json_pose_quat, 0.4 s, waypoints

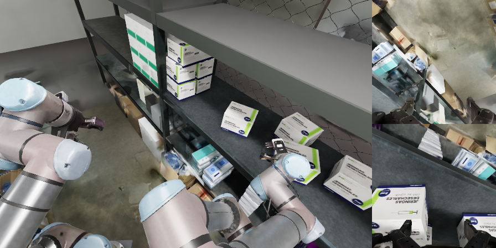R 353 -479 213, 56 -31 -77, 49 87 1, 88. L 371 333 424, 49 -1 -87, -1 100 -2, 87. Camera -96 -9 931, 70 -5 -72, -3 -100 3
{"right": {"position": [0.353, -0.479, 0.213], "rotation": [0.329, 0.238, 0.910, -0.083], "gripper": 0.088}, "left": {"position": [0.371, 0.333, 0.424], "rotation": [0.251, -0.007, 0.968, -0.007], "gripper": 0.087}}

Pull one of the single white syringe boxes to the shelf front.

{"right": {"position": [0.449, -0.632, 0.235], "rotation": [0.270, 0.228, 0.933, -0.064]}}
